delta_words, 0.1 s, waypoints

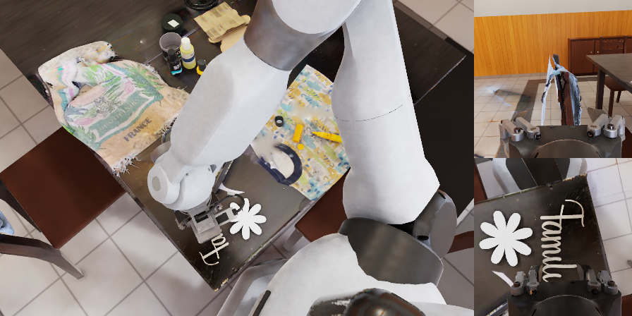R -81 839 188, 0 100 0, -87 0 -49, 55. L -510 696 -62, -65 25 72, 74 0 67, 90. Camera 876, 0 93 37, 100 0 0

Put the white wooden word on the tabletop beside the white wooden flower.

R down 12 near 1 tipaway 0 close 12
